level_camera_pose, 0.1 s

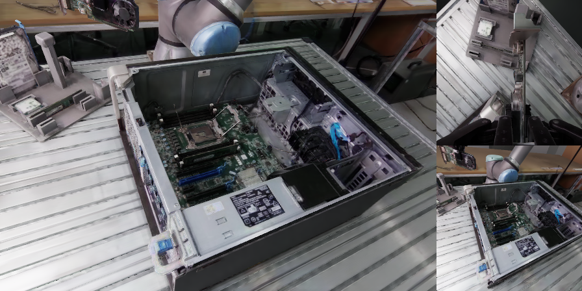R -179 217 516, -4 100 1, 29 0 96, 16. Camera 494, 11 75 66, 99 -15 0
R455554379496600501529500596016

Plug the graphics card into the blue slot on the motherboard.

R470554367497600500509500600000
